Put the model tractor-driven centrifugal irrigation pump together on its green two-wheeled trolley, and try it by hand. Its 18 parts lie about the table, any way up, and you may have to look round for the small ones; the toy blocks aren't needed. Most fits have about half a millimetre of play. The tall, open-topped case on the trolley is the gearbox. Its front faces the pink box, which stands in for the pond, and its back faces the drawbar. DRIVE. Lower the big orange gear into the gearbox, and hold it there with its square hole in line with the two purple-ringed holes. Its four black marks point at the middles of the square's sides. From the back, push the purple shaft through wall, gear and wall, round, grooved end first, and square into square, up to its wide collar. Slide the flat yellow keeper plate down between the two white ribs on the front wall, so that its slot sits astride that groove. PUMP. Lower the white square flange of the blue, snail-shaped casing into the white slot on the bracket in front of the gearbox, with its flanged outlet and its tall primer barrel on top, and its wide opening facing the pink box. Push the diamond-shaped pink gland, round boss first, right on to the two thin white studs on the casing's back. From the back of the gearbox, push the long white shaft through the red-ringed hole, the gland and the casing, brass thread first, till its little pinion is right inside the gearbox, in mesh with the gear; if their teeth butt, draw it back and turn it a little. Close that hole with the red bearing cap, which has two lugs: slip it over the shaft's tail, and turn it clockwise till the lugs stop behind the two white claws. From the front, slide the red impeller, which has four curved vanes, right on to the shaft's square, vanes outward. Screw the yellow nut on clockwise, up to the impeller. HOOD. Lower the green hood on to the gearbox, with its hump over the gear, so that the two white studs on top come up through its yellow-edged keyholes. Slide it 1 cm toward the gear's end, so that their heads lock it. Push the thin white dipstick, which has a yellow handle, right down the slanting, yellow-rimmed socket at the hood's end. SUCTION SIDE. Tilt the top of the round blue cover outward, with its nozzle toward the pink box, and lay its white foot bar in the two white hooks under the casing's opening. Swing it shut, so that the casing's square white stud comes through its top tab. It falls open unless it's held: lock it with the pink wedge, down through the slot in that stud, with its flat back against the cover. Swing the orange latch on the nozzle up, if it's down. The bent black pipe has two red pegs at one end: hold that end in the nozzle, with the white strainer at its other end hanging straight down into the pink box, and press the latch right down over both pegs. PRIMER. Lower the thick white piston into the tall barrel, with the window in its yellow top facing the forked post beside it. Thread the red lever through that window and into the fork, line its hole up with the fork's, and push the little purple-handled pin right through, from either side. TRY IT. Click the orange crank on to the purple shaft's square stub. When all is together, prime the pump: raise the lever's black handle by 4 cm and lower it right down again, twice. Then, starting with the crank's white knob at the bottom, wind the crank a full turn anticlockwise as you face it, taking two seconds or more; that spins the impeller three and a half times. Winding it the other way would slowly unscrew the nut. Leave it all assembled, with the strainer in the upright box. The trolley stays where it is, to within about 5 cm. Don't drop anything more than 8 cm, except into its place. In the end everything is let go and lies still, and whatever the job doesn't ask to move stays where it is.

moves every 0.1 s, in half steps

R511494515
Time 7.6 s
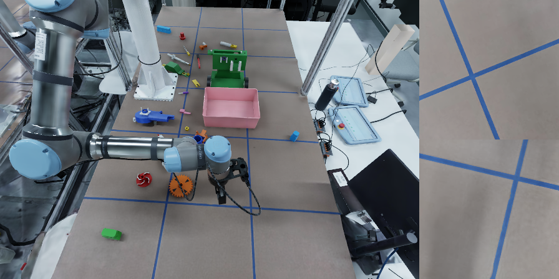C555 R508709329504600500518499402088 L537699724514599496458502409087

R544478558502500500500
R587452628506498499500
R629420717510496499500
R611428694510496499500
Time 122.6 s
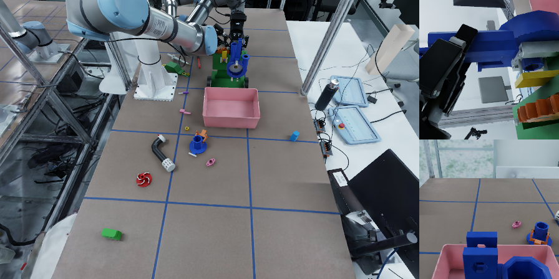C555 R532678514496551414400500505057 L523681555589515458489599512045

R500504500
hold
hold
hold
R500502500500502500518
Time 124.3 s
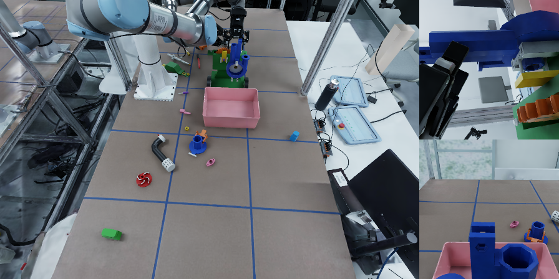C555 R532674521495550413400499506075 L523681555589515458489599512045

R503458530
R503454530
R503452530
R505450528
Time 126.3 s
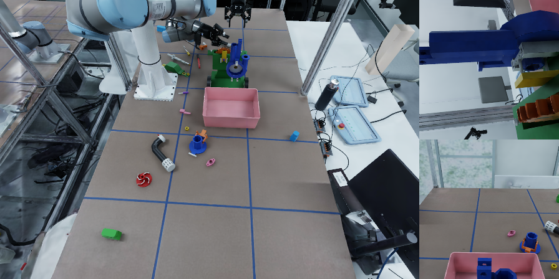C555 R532650534495550413400499505075 L523681555589515458489599512045

R506482503
R506486503
R506488501
R504490502
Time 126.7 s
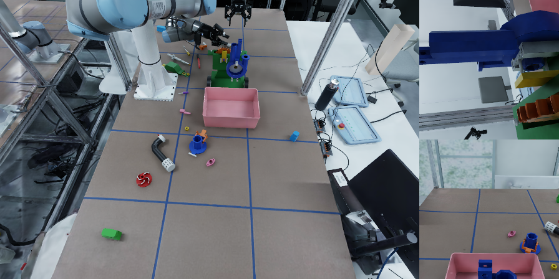C555 R532649534495550414400500505075 L523681555589515458489599512045

R504492500
R502496500
hold
hold
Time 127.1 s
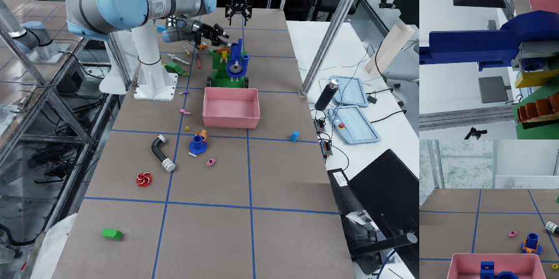C555 R533648534495550414400500505075 L523681555589515458489599512045

hold
R502502498
R515502487502502500500
R533504469506504497500
R557504446509506493500
R579506418511506491500
R596502392515508487500
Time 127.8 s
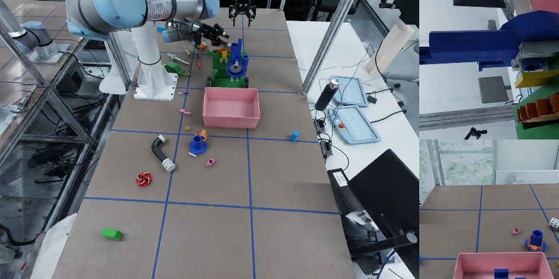C555 R539648529495554416400502507075 L523681555589515458489599512045

R609496363517508484500
R617488336520510482500
R618478308522510480500
R612468282522510478500
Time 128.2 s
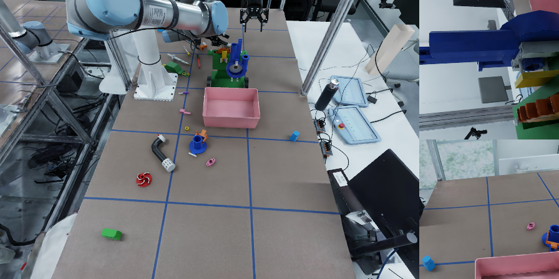C555 R553646511497561421401509511075 L523681555589515458489599512045

R601458259524508476500
R572466308516506480500
R557458298518504480500
R542450285516504478500
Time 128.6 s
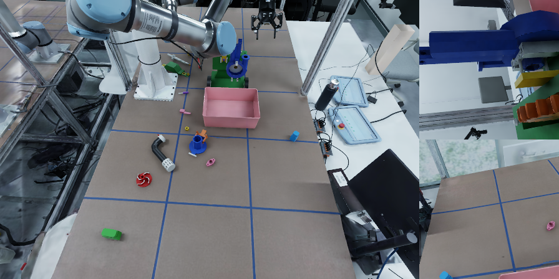C555 R563641486501567426403517515075 L523681555589515458489599512045

R527440262518504476500
R512432246518504474500
R501448301514504481500
R487446304514502481500
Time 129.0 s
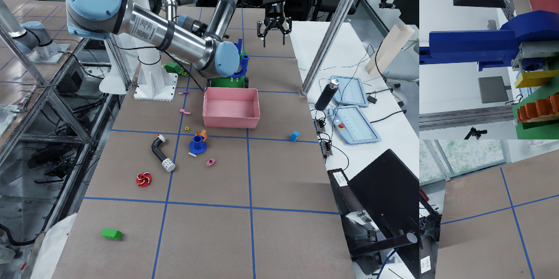C555 R566633459507572431405526517075 L523681555589515458489599512045

R472446310512502481500
R462442309512500479500
R452442314510500479500
R448448334508500481500
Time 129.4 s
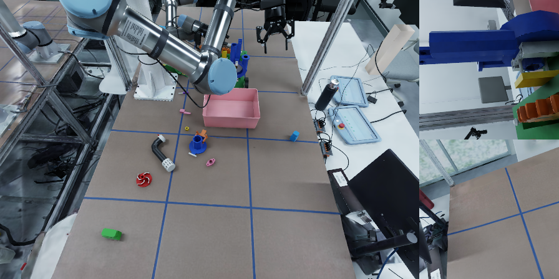C555 R562626437513575435407533519075 L523681555589515458489599512045

R451458364507500485500
R460470399505500489500
R474482434503502494500
R484492461
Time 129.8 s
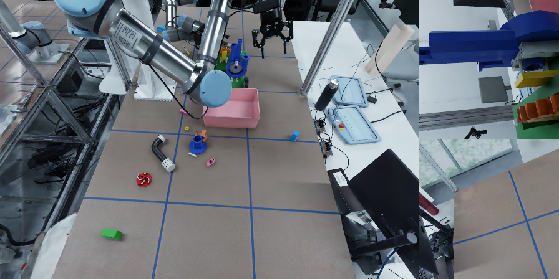C555 R558621424517575437409537520075 L523681555589515458489599512045

R492498479
R495502488
R497504494
R500504496
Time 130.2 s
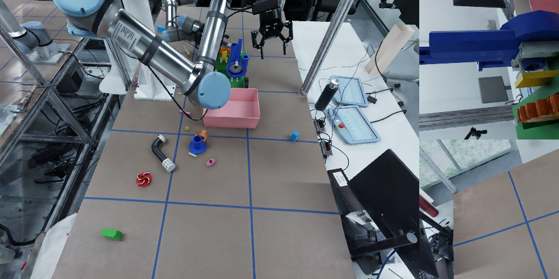C555 R557621422517576437410538520075 L523681555589515458489599512045

R500504498
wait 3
R502508502500498500500
R506532501502494502500
R512570499502490504500
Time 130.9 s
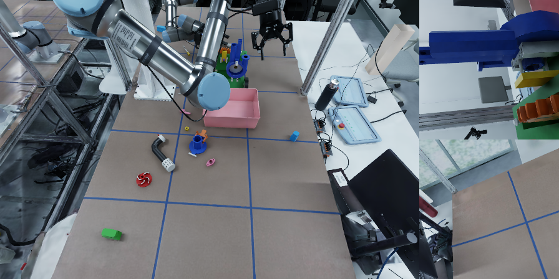C555 R557622421517576437410538520075 L523681555589515458489599512045

R516618498505484508500
R516666496507478509500
R510710495507470511500
R497748490509466513500
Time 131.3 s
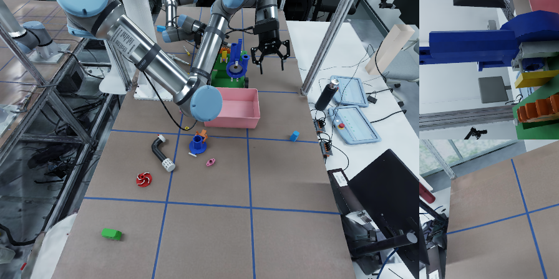C555 R559640420520578440407534514075 L523681555589515458489599512045

R493700493507472511500
R475720488509468513500
R454740482511464515500
R429770475514460517500
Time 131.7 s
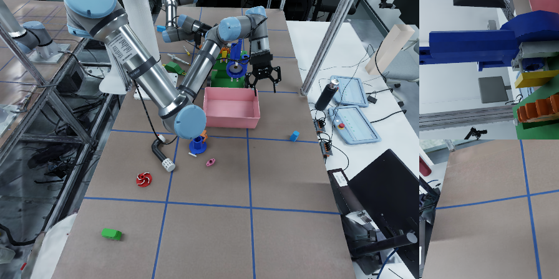C555 R557668418523581446404528502075 L523681555589515458489599512045

R436716480511466515500
R413724472511464515500
R388724467512462517500
R405676473509470513500
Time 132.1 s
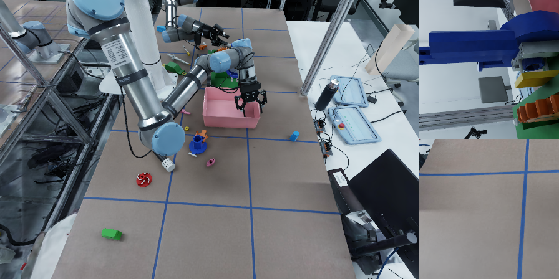C555 R547696415525585454403522489075 L523681555589515458489599512045

R380682463511466515500
R359678455514464517500
R334680448516460519500
R315670439516458521500
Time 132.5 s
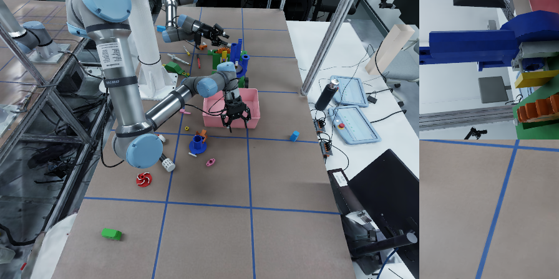C555 R532718409525589462404517476075 L523681555589515458489599512045

R309648436516458521500
R313620436516460519500
R327592440514464517500
R348568448513468515500
